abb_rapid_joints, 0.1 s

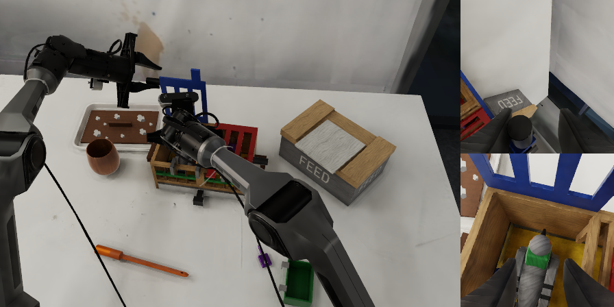R joints 40 136 -122 -27 51 50, 463 84 120, 60 11 -79, 16 -99 -1, 36. L joints -1 127 -117 -54 61 -49, 559 169 220, 47 -67 -58, 73 -7 67, 36. Camera -152 -69 821, 63 5 -77, 8 -100 0
T_ROB_R: MoveAbsJ [40.2,136.1,-122.1,-26.9,51.2,49.6], vmax, fine, tool0;
T_ROB_R: g_MoveTo 36.3;
T_ROB_L: MoveAbsJ [-0.5,126.8,-117.0,-54.5,61.1,-49.0], vmax, fine, tool0;
T_ROB_L: g_MoveTo 36.3;

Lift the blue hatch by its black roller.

T_ROB_R: MoveAbsJ [42.3,130.9,-116.5,-28.4,51.7,51.8], vmax, fine, tool0;
T_ROB_R: g_MoveTo 37.7;
T_ROB_L: MoveAbsJ [-0.5,125.1,-113.7,-55.4,59.7,-47.2], vmax, fine, tool0;
T_ROB_L: g_MoveTo 35.5;
